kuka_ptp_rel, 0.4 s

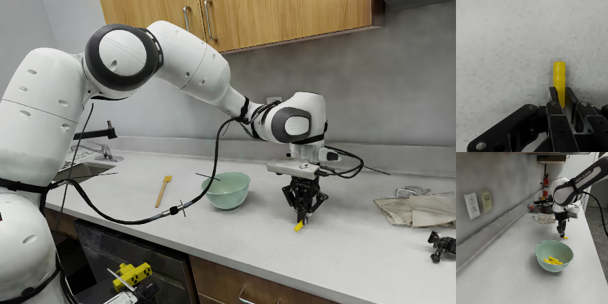R joints 9 34 -17 -98 7 119 -20, 614 -70 20, -21 -4 -98, -20 98 0, 13. Camera 107 -544 473, 51 80 -31, 81 -57 -15

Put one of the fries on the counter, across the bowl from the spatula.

PTP_REL {A1 -0.03, A2 0.05, A3 0.04, A4 0.08, A5 -0.02, A6 0.01, A7 -0.01}
GRIP(3.0)
